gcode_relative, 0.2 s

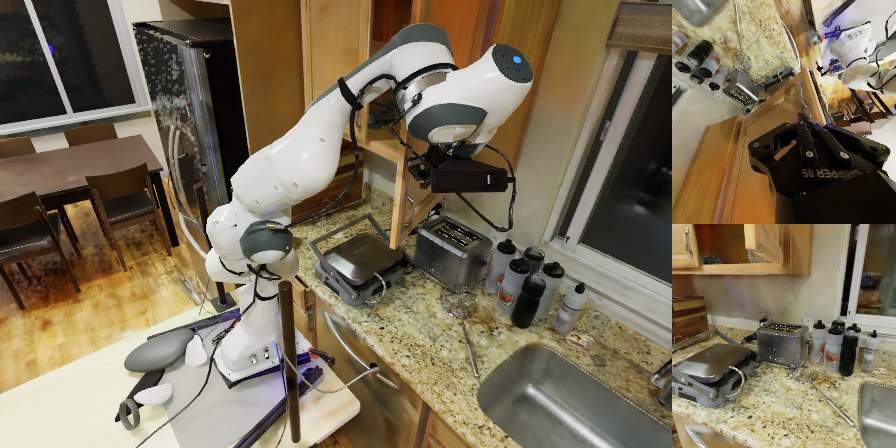R 282 -327 683, 23 53 -81, -87 48 7, 0. Camera -319 -803 1060, 51 67 -55, 80 -60 0

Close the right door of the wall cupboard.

G91 G1 X5.5 Y-0.3 Z0.3 A-0.5 B-0.5 C0.6 S0.3
